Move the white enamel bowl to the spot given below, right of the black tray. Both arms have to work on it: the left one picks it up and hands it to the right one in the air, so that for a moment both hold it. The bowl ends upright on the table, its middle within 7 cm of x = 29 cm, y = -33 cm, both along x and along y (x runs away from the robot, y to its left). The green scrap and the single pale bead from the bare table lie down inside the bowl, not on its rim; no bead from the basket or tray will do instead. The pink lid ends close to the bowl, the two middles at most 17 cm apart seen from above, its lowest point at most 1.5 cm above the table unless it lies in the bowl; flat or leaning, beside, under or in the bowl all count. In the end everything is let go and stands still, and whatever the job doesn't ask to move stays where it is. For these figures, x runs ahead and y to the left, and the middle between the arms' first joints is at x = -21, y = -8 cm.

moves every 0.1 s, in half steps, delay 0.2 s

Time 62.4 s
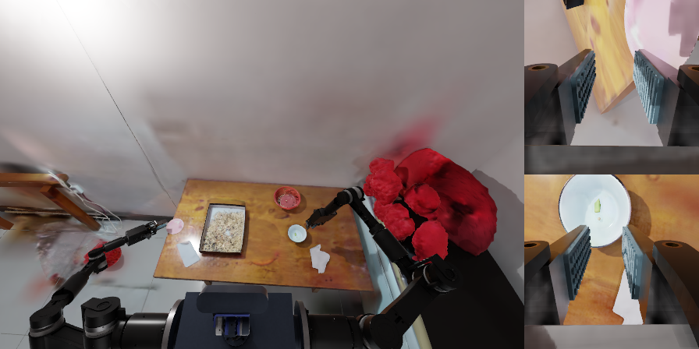C550 R569777386480598510596517523024 L356803404563542566462590479029

hold
L494506499
L478524491
L463542483
L456550476
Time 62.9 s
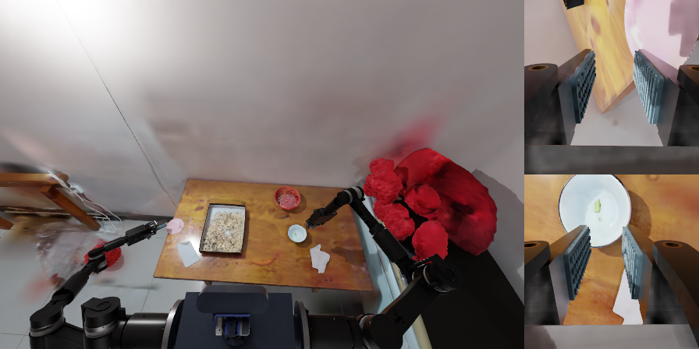C550 R569777386480598510596517523024 L354805404563542566463590479029

L462546475
L475530482
L493512493
hold
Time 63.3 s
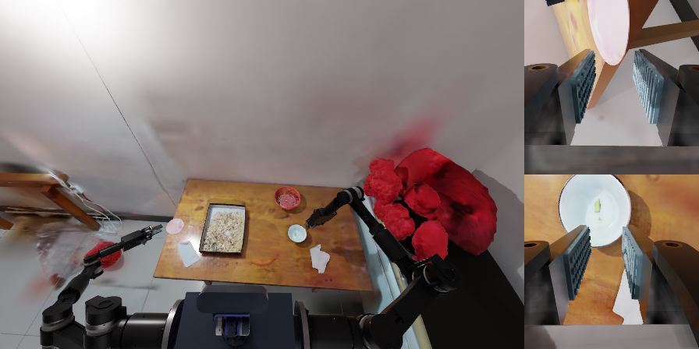C550 R569777386480598510596517523024 L346813399563542566463590479029

hold
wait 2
L509506503
L517514507
L520516509
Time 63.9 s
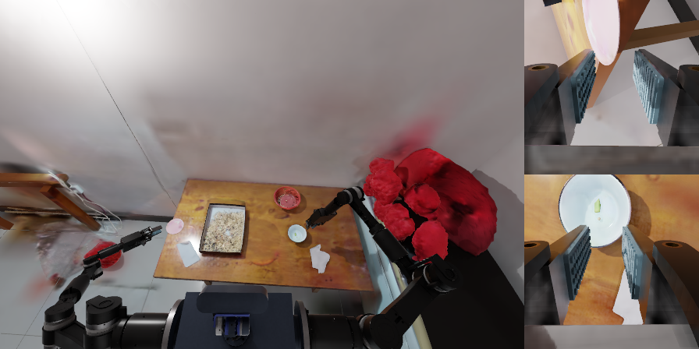C550 R569777386480598510596517523024 L346814399563542566463590479029

L515512508
L515506508
L518504509
L518502509
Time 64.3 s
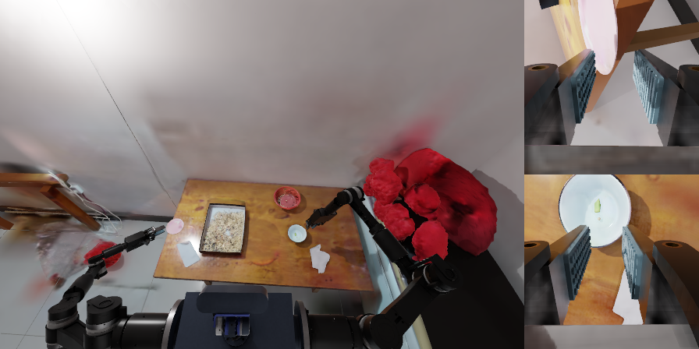C550 R569777386480598510596517523024 L349817401563542566463590478029

L515500508
L509500505
L511490506
L513480508
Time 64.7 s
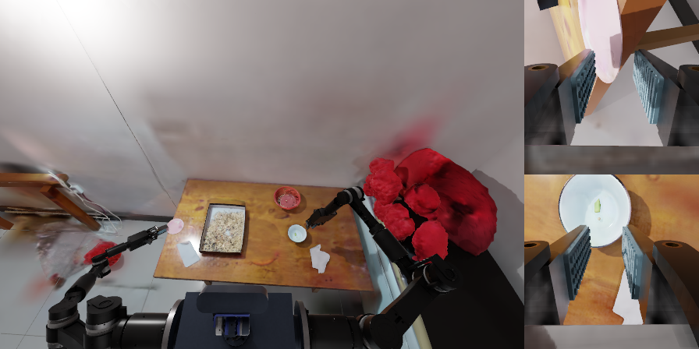C550 R569777386480598510596517523024 L353817402563542566463590478029

L509470505
L500464502
L498478500
L498494500
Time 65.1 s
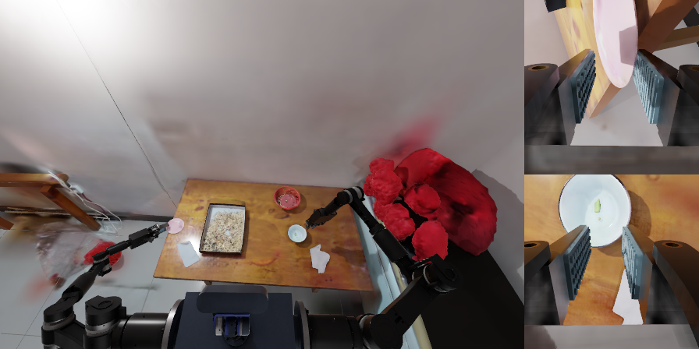C550 R569777386480598510596517523024 L355811404563541565463590479029

hold
hold
L500494500502500498471
L500488500502500498471
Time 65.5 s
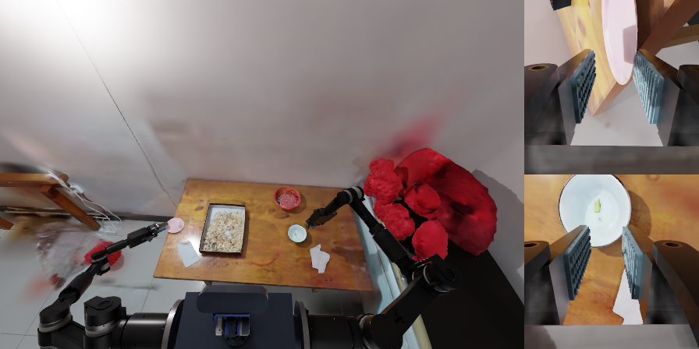C550 R569777386480598510596517523024 L355810404563541566463590479029

L500486500500500500482
L500486500
L500492500
hold
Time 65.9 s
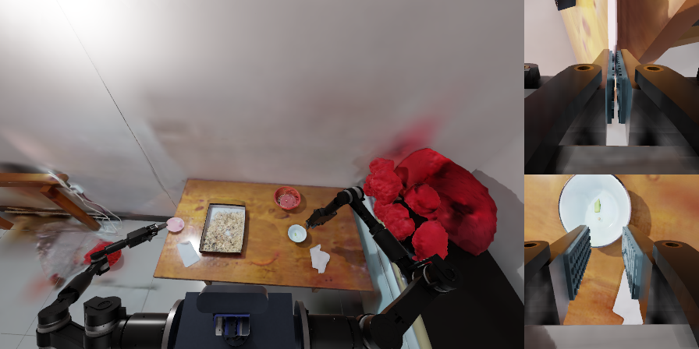C550 R569777386480598510596517523024 L355808404563541566463591479002

hold
hold
L508472499
L518444499500502500499
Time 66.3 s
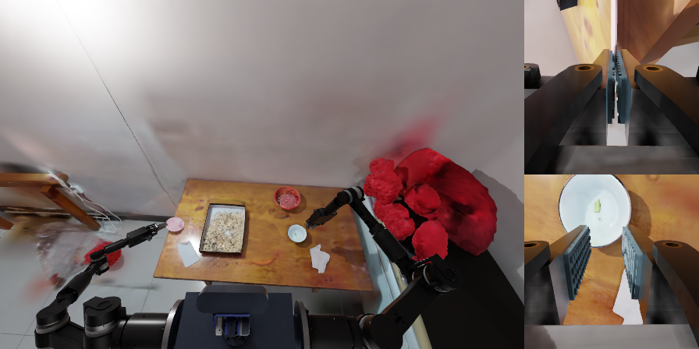C550 R569777386480598510596517523024 L355807404563541566463591479001

L546434499498506502499
L574438497499508504499
L586440495499510504499
L588440495499510504499
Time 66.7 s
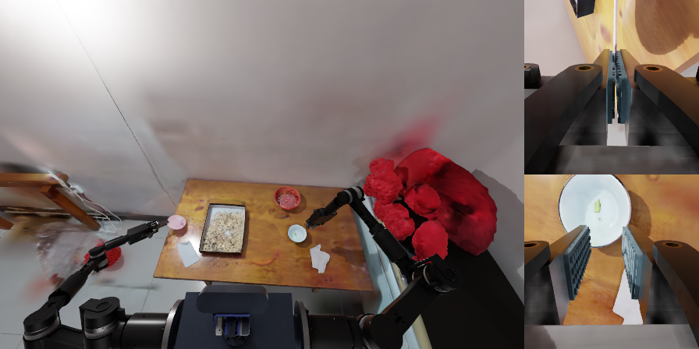C550 R569777386480598510596517523024 L365796403565542563462590480001

L587440497499510504499
L587440497499508504499
L587438497499510504499
L586438495499510504499
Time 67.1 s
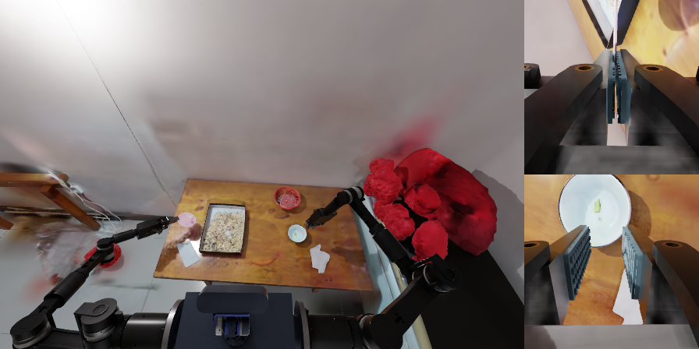C550 R569777386480598510596517523024 L382785402568545558459589480001

L587440497499510506500
L587440497501510506500
L576446496501508504500
L566456496498508502500
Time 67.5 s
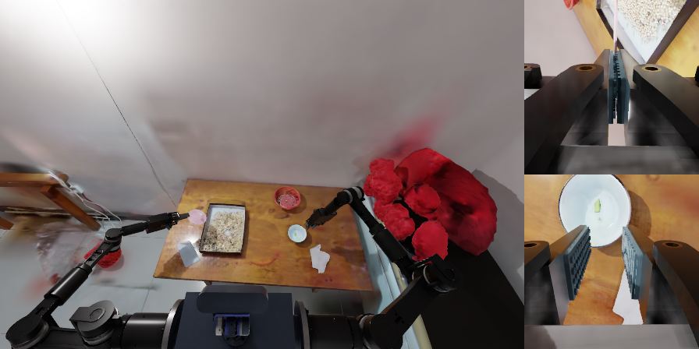C550 R569777386480598510596517523024 L402771401570548552454587481001

L536476500
L510492500
hold
hold
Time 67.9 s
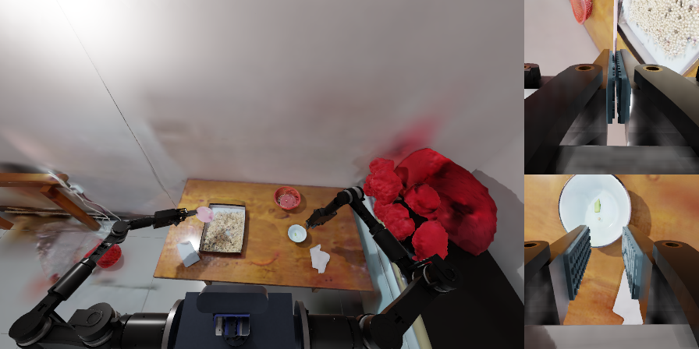C550 R569777386480598510596517523024 L411765401572549549453586483001

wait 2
L504502501
L515510506
L530518512498504502499
L545528517496508503499
L560534521496510503499
L576540523494512503499
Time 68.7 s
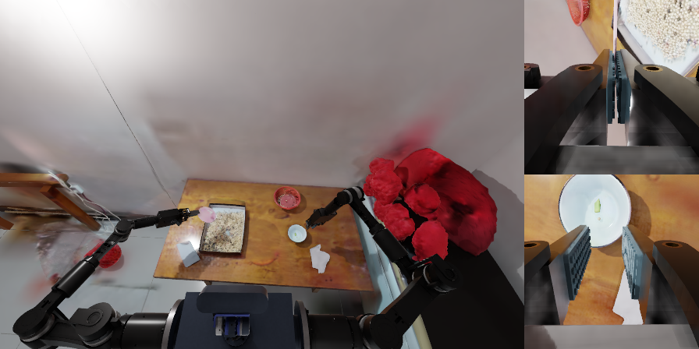C550 R569777386480598510596517523024 L416768403572551547451586483001

L592546522495512505499
L609548522495514505499
L622550518495516505499
L633550512495516505499
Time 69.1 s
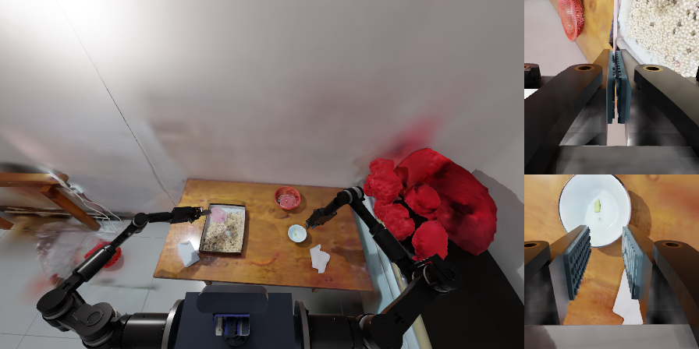C550 R569777386480598510596517523024 L434777408574555539447583484001

L644548504497516507499
L651544497497514507499
L656538486497514505499
L655534478497516505499
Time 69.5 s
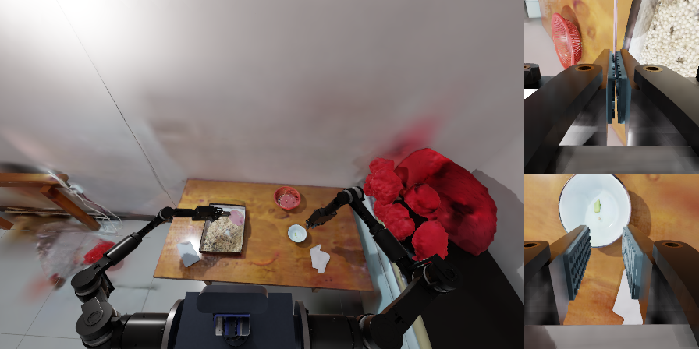C550 R569777386480598510596517523024 L462788410575559529442580486001

L651530471499516504499
L646524465499514504499
L637518459499512504499
L623512457500510502499
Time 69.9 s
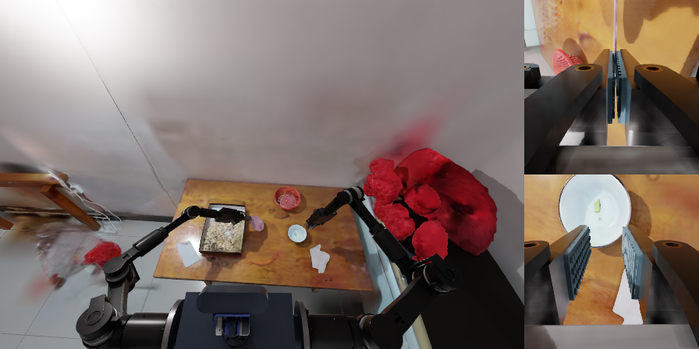C550 R569777386480598510596517523024 L489794406576562521439578490001

L605508460500508502499
L584506465500508502499
L561502473500506502499
L536502484
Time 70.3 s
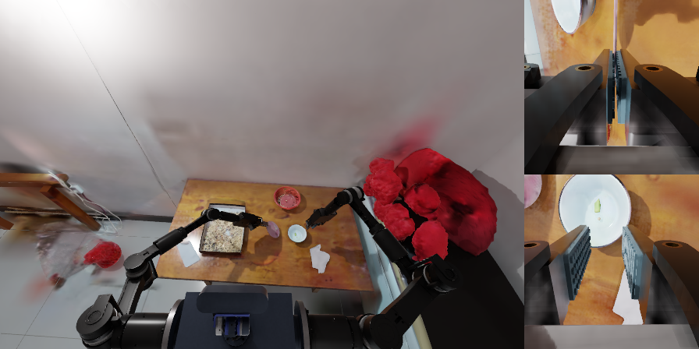C550 R569777386480598510596517523024 L515796397576563515436577495001

L513500494
hold
hold
hold
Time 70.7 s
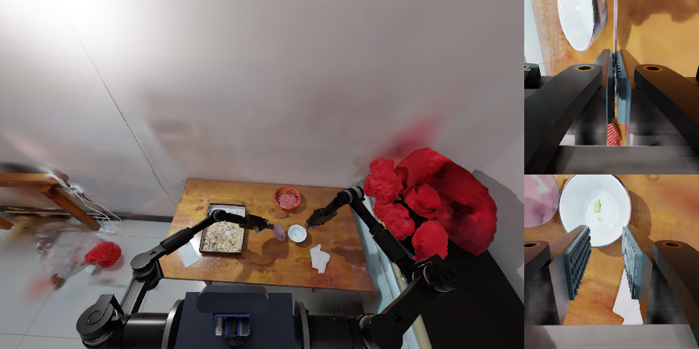C550 R569777386480598510596517523024 L519797395576564514436577496001

hold
L500510500
L500526500
L500530500
L502516498
